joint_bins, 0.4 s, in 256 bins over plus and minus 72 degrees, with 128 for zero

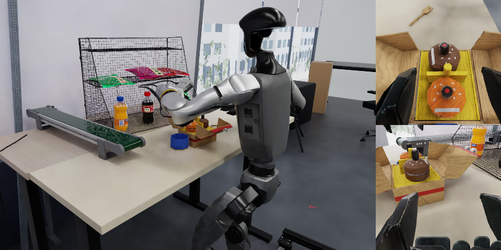R joints 10 -49 -3 5 47 -17 68, 233 -175 97, 51 86 -10, 86 -51 0, 60. L joints -51 55 -36 -4 -40 24 -70, 263 30 143, -12 -85 -51, -99 15 -2, 59. Camera -401 902 443, 59 -75 -32, -78 -62 1

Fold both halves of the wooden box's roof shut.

128 128 128 128 128 128 128 186 128 128 128 128 128 128 128 188
